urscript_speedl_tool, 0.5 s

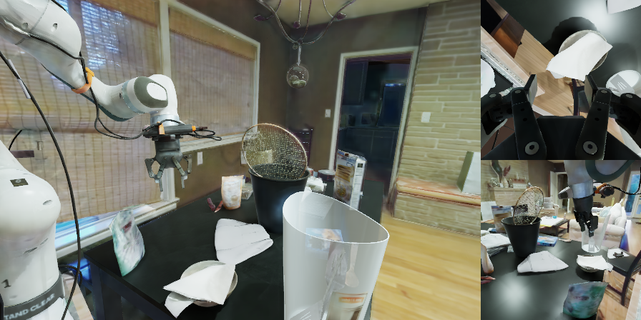R -204 241 685, 15 95 -29, 95 -6 30, 60. Camera 547, 0 21 98, 100 -2 0

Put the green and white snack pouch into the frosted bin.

speedl(in_tool([0.078, -0.085, 0.005, 0.07, 0.06, 0.16]), a=5)
rq_move(83)
